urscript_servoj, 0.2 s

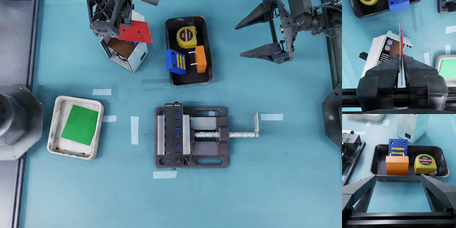R joints -59 4 54 -81 -59 33, 182 -156 125, -11 92 -37, 99 13 2, 64. L joints 30 1 1 -8 78 40, 176 114 239, -3 -18 -98, -99 16 0, 3. Camera -152 4 806, 22 3 -98, 0 -100 -3
servoj([-1.0340, 0.0775, 0.9448, -1.4208, -1.0283, 0.5688]) # right
rq_move(20) # right
servoj([0.5286, 0.0168, 0.0175, -0.1355, 1.3696, 0.6994]) # left
rq_move(245) # left

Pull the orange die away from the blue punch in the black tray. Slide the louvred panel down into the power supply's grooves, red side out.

servoj([-1.0400, 0.0732, 0.9571, -1.4171, -1.0220, 0.5814]) # right
servoj([0.6211, -0.0535, 0.1440, -0.2042, 1.3746, 1.1496]) # left
rq_move(255) # left
